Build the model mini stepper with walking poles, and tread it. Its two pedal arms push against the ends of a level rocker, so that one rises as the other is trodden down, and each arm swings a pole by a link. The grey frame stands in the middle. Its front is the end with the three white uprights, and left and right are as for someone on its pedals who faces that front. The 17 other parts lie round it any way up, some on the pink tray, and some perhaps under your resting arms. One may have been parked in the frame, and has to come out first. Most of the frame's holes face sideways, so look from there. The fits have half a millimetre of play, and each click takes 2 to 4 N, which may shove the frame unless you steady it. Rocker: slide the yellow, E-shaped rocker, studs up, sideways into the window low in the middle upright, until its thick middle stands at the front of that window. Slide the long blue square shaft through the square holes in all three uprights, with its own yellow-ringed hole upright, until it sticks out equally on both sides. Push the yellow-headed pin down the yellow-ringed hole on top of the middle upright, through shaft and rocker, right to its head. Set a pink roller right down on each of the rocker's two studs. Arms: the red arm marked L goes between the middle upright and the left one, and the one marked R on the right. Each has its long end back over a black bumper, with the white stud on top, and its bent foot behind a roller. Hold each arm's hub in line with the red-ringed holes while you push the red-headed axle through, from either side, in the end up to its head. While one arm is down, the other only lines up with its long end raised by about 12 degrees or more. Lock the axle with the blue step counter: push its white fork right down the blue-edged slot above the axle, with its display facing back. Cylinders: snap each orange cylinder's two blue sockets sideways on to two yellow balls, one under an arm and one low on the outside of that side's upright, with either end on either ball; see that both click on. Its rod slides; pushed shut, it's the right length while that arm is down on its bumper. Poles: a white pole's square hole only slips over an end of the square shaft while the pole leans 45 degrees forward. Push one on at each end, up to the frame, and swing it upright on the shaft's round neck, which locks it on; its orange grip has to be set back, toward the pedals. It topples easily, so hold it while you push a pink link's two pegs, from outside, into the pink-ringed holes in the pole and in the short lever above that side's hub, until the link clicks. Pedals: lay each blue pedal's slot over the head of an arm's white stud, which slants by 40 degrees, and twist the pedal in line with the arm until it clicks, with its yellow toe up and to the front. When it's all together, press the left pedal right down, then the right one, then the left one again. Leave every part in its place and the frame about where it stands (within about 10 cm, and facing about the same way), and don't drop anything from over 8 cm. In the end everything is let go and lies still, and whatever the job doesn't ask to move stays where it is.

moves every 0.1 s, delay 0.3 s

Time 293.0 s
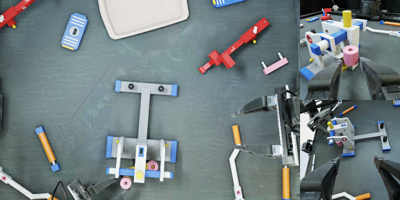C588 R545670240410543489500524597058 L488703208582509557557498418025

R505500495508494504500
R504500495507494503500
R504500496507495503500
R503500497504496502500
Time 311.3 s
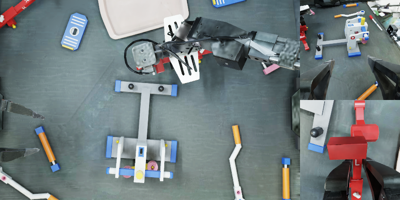C588 R516709283483598494474501596013 L447671239591539485484499401058

R498499503
R498498502
R499498503
R498499502
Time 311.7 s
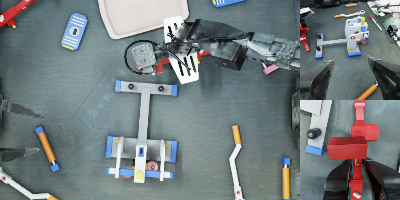C588 R516711283483598494474501597013 L447671239591539485484499401058

R498498502
R499498503
R499498502
R499498502
R500499502
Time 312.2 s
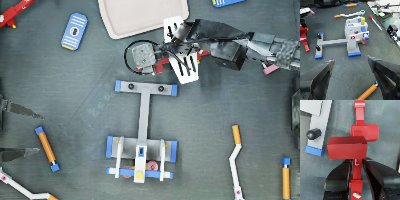C588 R516711283482598494474501597013 L447671239591539485484498401058

R500498501
R499498501
R500498501
R500498501
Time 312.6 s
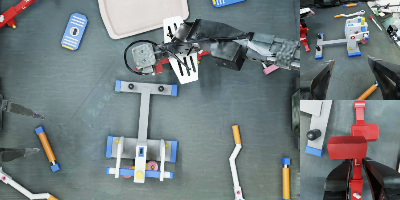C588 R516711283482598495474500597013 L447671239591539485484498401058

R500498501
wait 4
R500499501500500500514
R500499501500500500509
R500499501500500500506
hold
hold
hold
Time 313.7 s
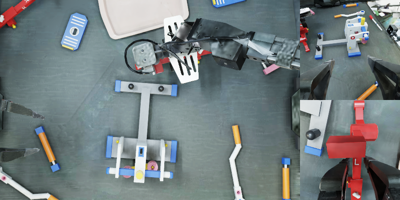C588 R516711284481598495474500597022 L447671239591539485484498401058

R502485501
R504470501
R503474502
R500470503501500501510 L509491505501497503500
R499465501500500500510 L519483511503493507500
R496461490500500503506 L532476517504489512500
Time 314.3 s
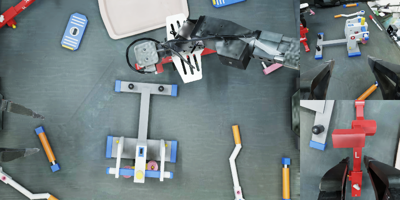C588 R517707284482598494474501596022 L447671239591539485484498401058

R493465478500500505500 L539473520504487515500
R490477466499499507500 L539477519503488514500
R489486457498498508500 L536482517503490513500
R491494454497498507500 L534485516503491512500
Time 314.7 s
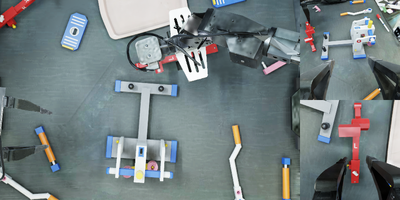C588 R518696283481598494473501596031 L452667242588546491490500401058

R494497454496498507500 L533488516502492511472
R496500454496498507500 L532491516501493510472
R497501454496499507500 L532492516501493510483
R498502466497499505500 L522493513500494507500
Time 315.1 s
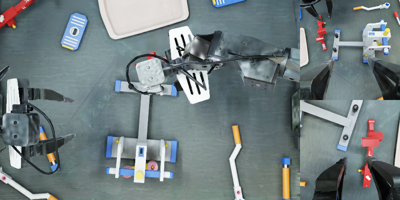C588 R514688270471595492471500596031 L467660248578562505504504400053

R501502466497499505500 L523495512500495507500
R503501463496500506500 L526497515500495509500
R504501457495499507500 L531498518500494510500
R502501466496499505500 L522496514500495507500
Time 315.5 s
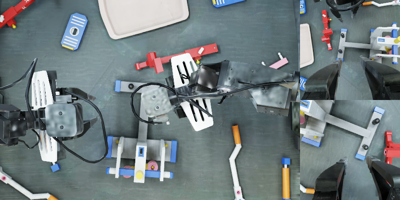C588 R514687256463592487469501595031 L477660253569572511511505401030

R505503467496500504500 L522499514499496507500
R508503464495500504500 L525502516498496508500
R509502457494499506500 L529504520498495509500
R507503466496499504500 L521501515499496506500
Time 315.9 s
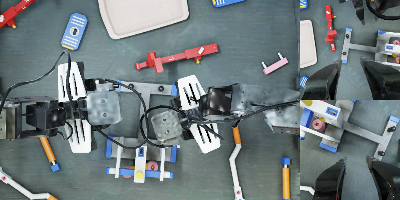C588 R515686244456588483468502595031 L486661257558580515515507401030

R508504467495500504500 L519503515499496506500
R509504463494500505500 L521505516498496507500
R509504457493499506500 L525509520497496509500
R507505467495499503500 L518503517498497506500
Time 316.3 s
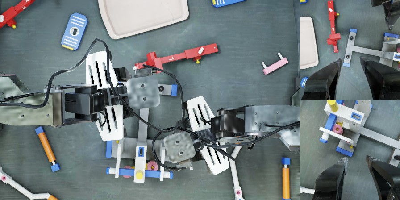C588 R518685232450584477467505594031 L495666262548586516519507402030

R505507467494500503500 L516506517498497506500
R503509465493501503500 L517508517497498506500
R503509457492500504500 L519513520496497508500
R503510467494500502500 L513506516497497505500
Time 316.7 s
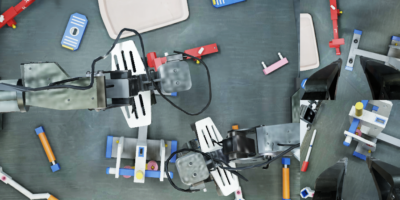C588 R520684221445578471465510593031 L502672267536592515522507403030

R504513468495501502500 L511506516497497505500
R504516465495502502500 L512509517497498505500
R505517458494501503500 L514513519496498507500
R505515467496500501500 L510505517497498504500
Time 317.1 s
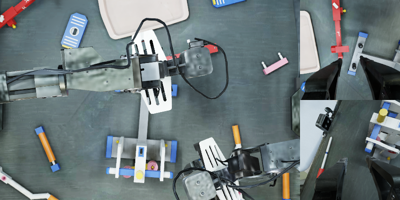C588 R521685209440572465464516592031 L508680273526596512525506403030

R508516470497502501500 L507503514497499503500
R512519468497504502500 L508503512497500502500
R515522462497504503500 L507507515496499503500
R513519471498503501500 L505500512497499501500
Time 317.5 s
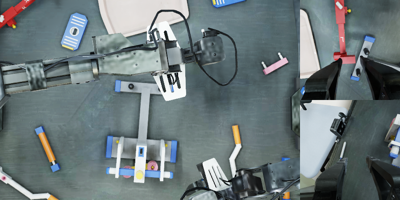C588 R522687197436566460465521591031 L512688278516598508526504404030

R517521478500505501500 L504497510498499501500
R521525480501508501500 L504496509498499501500
R528529475502508503500 L504497509498499501500
R523524481502505502500 L502493509
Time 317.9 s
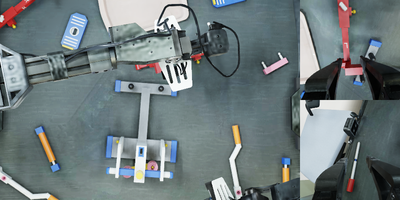C588 R526690186432561460468525592031 L514695282509599504527502404030

R526524491506506503500 L502487506
R530525499508508504500 L501483503500500497500
R536527498509508505500 L501482503500500496500
R528521499508505504500 L501483502500500497500
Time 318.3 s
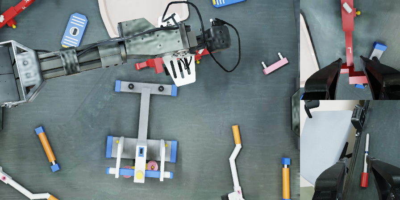C588 R533696179426558466475524594031 L515699284505600502528501404030

R522516505508505504500 L501483502500500497500
R519515510508505504500 L501483503501500497500
R520514509508504504500 L501484501501501497500
R519513508508502503500 L501488501
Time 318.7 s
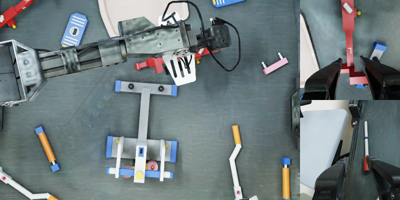C588 R543701178420556477483516597031 L515699284505600501528500404030

R515511506507501502500 L501494501
R511509507506501502500
R510509508506501502500
R510508507506501503500
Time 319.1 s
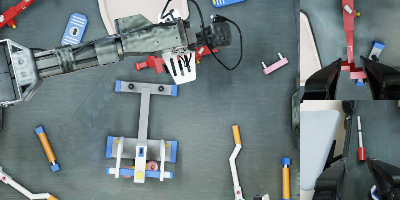C588 R548704180417553485488510599031 L515695284507600502527500404030

R511508506506500503500
R511508507506500503500
R508508506505500502500
R505507505504500501500
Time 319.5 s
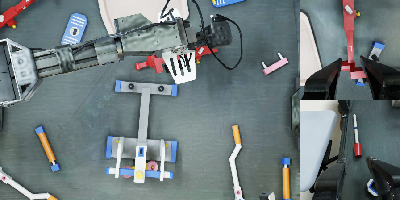C588 R551704181415551489491506599031 L515695284508600502527500404030

R503506504
R503506502
R503506501
R503505501502498500500
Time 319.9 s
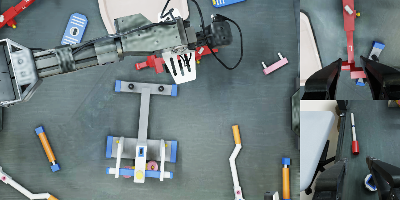C588 R552705183414550491492503600031 L515695284508600502527500404030

R502503501
R501502501
R501502501
hold
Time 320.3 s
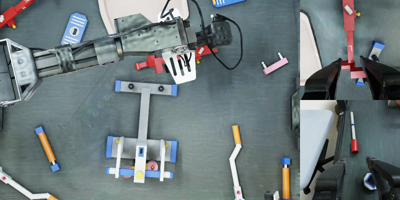C588 R553705183414550491491502600031 L515695284508600502527500404030

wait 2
R491507498 L501512499
R483513498501499499500 L502521500
R482512500 L501522499
R482509500 L500524499
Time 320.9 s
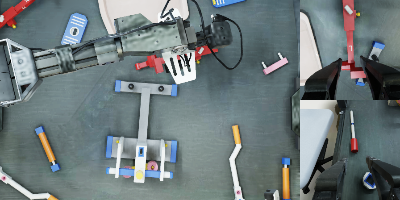C588 R553706183414550491490501599031 L515695285508600502527500404030

R483507497499500499500 L499527498499499503500
R484506497 L497530498499499504500
R485505498 L497528498499500504500
R487503498 L497525498499500503500
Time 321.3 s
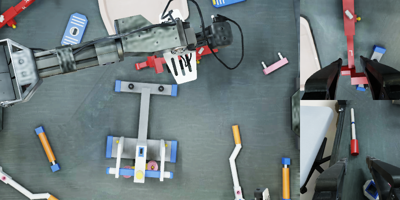C588 R548711183415551490488499599031 L517698285511599503527500404030

R489504498 L497524498499500503500
R489502498 L497523498499499503500
R488502498 L496524498499499504500
R488502498 L496525497499499504500
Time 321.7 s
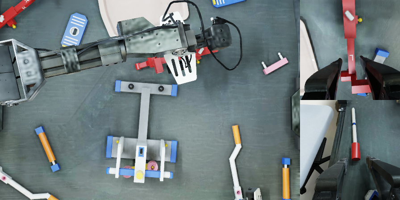C588 R545714182415552490488499599031 L517702285510599503527500404030

R490500498 L496520498499499503500
R494500500 L496518497499500503500
R496500501 L496516497499500503500
R497500501 L495515497499500503500
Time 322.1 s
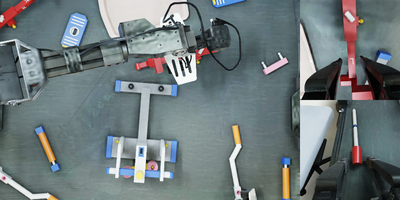C588 R542715182415552490488500599031 L518705285510599503527500404030

R496500501 L495515498499499503500
R497500501 L496514498499500503500
R497500501 L497512498
R498500501500501500475 L498507498499500502475
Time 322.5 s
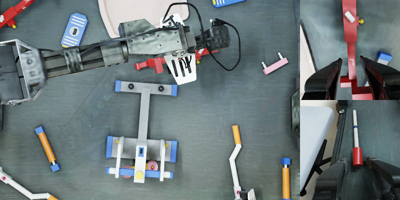C588 R542715182415552490488500599031 L517706285510599503527500404030

R499500501500501500475 L499503498499500501475
R499500501500501500487 L499502500500500500487
R499500501500500500493 L499501499500500500493
R500500501500500500493 L499501500500500500493
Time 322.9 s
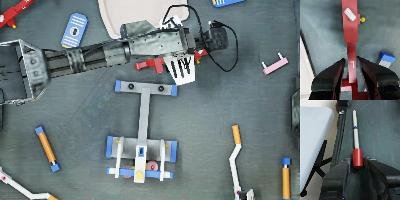C588 R541715181415552490488500599017 L517709285508600502527500404016

R500500502500500500493 L499501499500500501493
hold
hold
hold
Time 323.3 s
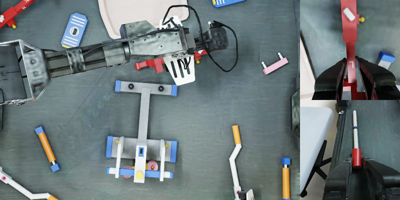C588 R541715182415552490489501599014 L517709285508600502527500404013

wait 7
R500489499 L500489500
R500478499 L501477500
R500473501 L504473499500497499490
R500472503500501501490 L510470497500495497490
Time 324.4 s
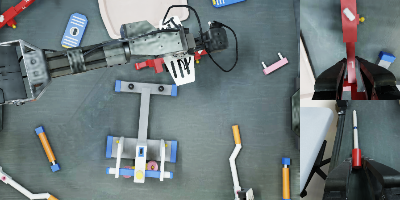C588 R541715182415552490489500599014 L516709285507600502528500404014

R502473511502502502490 L516473495501491496490
R502472517503502503490 L519476491501488496490
R504472524504503504490 L520476487501487496490
R506471527504503504490 L519476486501487497490
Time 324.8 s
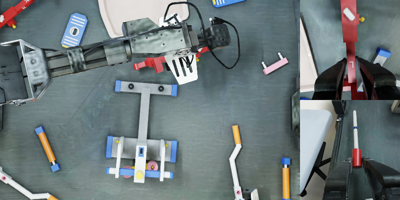C588 R541707184415552492490499599014 L516703285504600502533500406014

R505474525504503503490 L517477488501489496490
R507476527505503502490 L514478488501488496490
R509478530506503502490 L512479488500487496490
R508481529505503502490 L510480488500489496490
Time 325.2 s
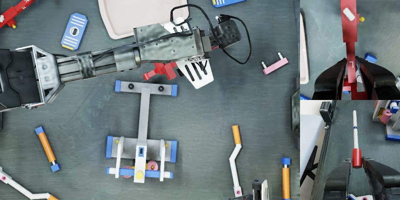C588 R543698194413550498494494600014 L521699281504600503549501413014

R510484530505503501490 L507480484501486497490
R512486532506503500490 L504480481501483497490
R508490522504502500490 L503483484501489497490
R508499521504502500490 L500483482501488496490
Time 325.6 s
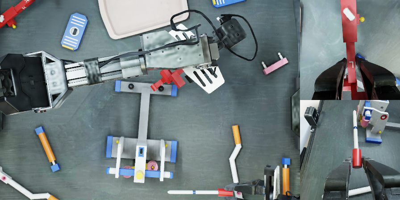C588 R546691205412548505499487599014 L524696277504600504563501422014

R509507525506502500490 L496481482501483497490
R508513525506502500490 L492478479501480496490
R506515519504501500490 L489475477501481496490
R503513512503500500490 L487477477502481495490
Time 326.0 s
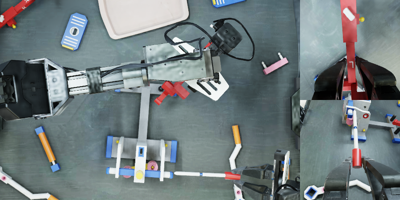C588 R549689215413548511503482598014 L523696272501600506577503436014

R501512508503500500490 L485479478502480496490
R496508504 L485480479502481495490
R492505503 L484481482502482496490
R486503500 L485483486502485496490
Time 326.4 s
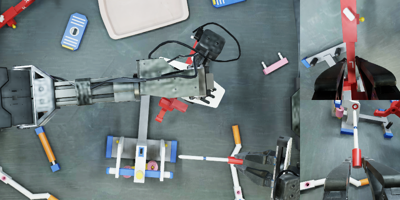C588 R552694222413548514504478598014 L518694264499600508591504460014

R483503500 L487483487502487496490
R487502498 L489485489502490496490
R491499495 L490487490501492496490
R495499494 L492490490501494496490
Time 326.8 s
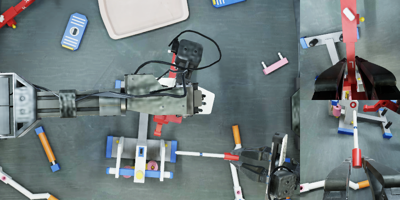C588 R550696224413548516505477597014 L512692258497599510598505482014

R496498493 L495492491501495496490
R496499494 L497497488501498496490
R496499494 L499499486500500496490
R497499496 L500501487500501497490
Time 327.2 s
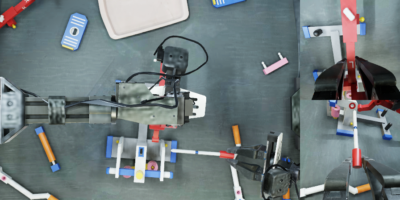C588 R548696225414548516505476597014 L509693255497599511600504493014

R498499498 L501496491
L501495493500501497490
L501497493
L500498493
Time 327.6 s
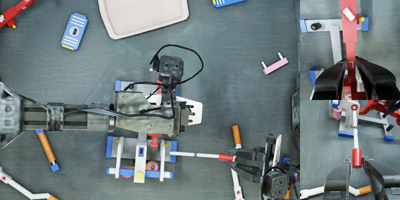C588 R547696223413547515504477597014 L508696251497599512600503495014

L501498493
L501497493
L500499493
L501498495
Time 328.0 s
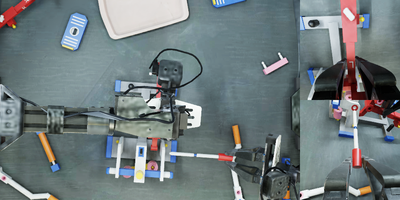C588 R547696223413547515504477597014 L508698249498599512600503495014

L501496496
L500496496
L501496496
L500496496
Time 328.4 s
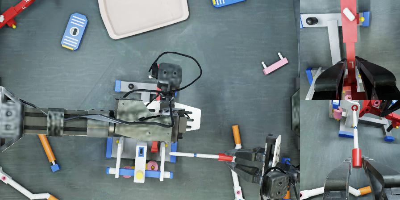C588 R547696223413547515504477597014 L508699248498599512600502495014

L501496496
L500496496
L500496497
L499497499
L500497501
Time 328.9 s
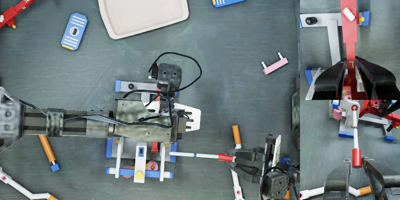C588 R547696223413547515504477597014 L508699248499599512600502495014

L501497502
L501498503
L501498503
L501498502
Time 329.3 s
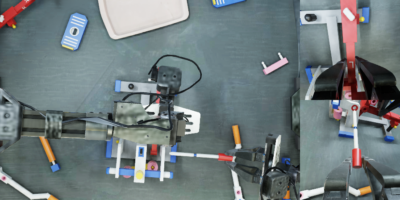C588 R547696223413547515504477597014 L508698247499599512600501494014

L501498502
L501498501
L501498501
hold
L501499500
L501499502
hold
R498500500 L500499499499500500490
R494500500501500501490 L501498500498500499490
R495500501 L501499497
R497500501 L500501496497500500490
L499503492
L499503489
L499503490
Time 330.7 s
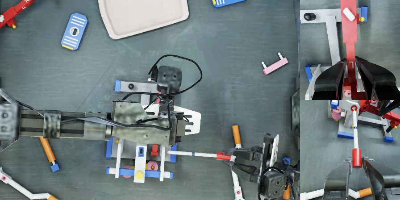C588 R546696224413547516505476597014 L508698246500599510600500494014

L498504489
L498503487
L498504485
L498504483
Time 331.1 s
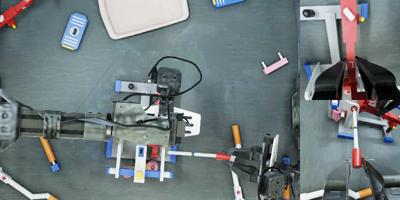C588 R545696224413547516505476597014 L508698245500600509600500494014

L498503480
L498504479
L498504479
L498504479
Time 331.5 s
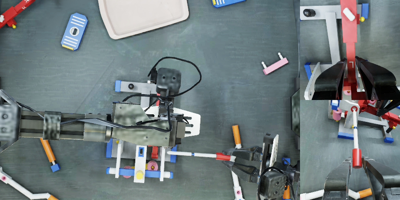C588 R545696224413547516505476597014 L508698245500600510600500495014

L499504479
L499504479
L498504479
L498504480
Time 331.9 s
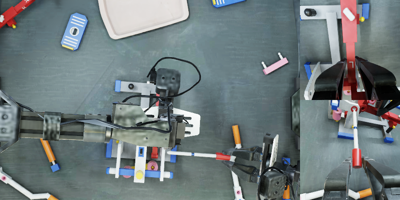C588 R545696224413547516505476597014 L508698245500599510600501496014

L499504482
L498504493
L499504504
L499503508
L499503508
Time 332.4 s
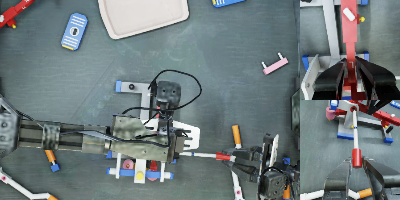C588 R545696224413547516505476597014 L508698238501600508600500493014

L499503506
L499503504
L499502502
L499503502
